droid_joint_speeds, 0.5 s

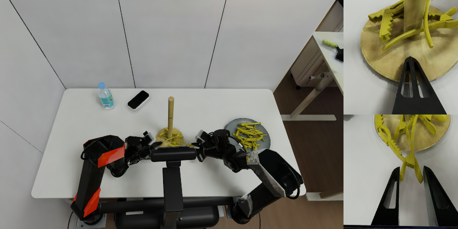R joints 32 87 -23 -30 23 -13, 246 -114 59, 41 72 -56, 83 -55 -10, 23. L joints -43 118 -18 -83 -12 8, 285 37 15, 54 -76 -37, -82 -58 -2, 0. Camera -151 5 953, 54 -2 -84, -1 -100 2

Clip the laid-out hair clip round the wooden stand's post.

[-0.01, 0.00, 0.00, 0.02, 0.01, -0.02, 1.00, 0.00, -0.01, 0.00, 0.02, 0.00, 0.00, 1.00]
